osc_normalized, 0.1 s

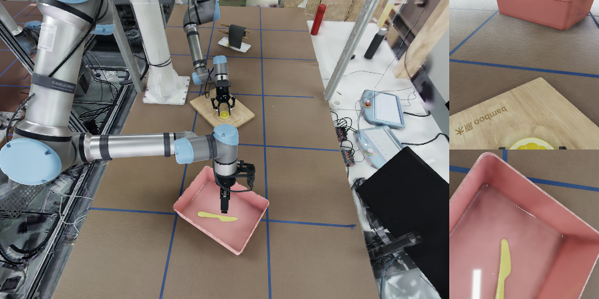R 412 -806 169, 1 -34 -94, 2 -94 34, 87. L 369 -214 30, 13 -78 -61, -99 -16 0, 57. Camera 434 -1137 996, -4 57 -82, 100 7 0

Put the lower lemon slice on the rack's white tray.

[0.000, 0.000, 0.000, 0.000, 0.000, 0.000, -1.00, -0.001, 0.018, 0.042, 0.000, 0.000, 0.000, 0.60]
